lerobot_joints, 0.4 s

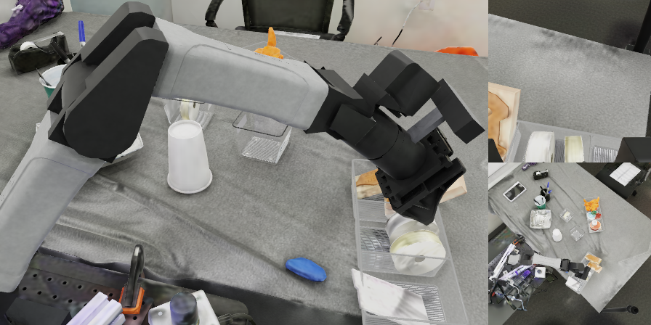R joints -55 130 105 -17 11 11, 316 -498 121, 26 -72 -65, -95 -32 -2, 35. Camera -223 -393 597, 75 22 -62, 28 -96 0
{"j1.pos": -55.2, "j2.pos": 129.9, "j3.pos": 105.2, "j4.pos": -16.7, "j5.pos": 11.4, "j6.pos": 11.3, "grip.pos": 48}

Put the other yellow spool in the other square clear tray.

{"j1.pos": -56.2, "j2.pos": 132.6, "j3.pos": 105.6, "j4.pos": -16.8, "j5.pos": 11.1, "j6.pos": 11.3, "grip.pos": 49}
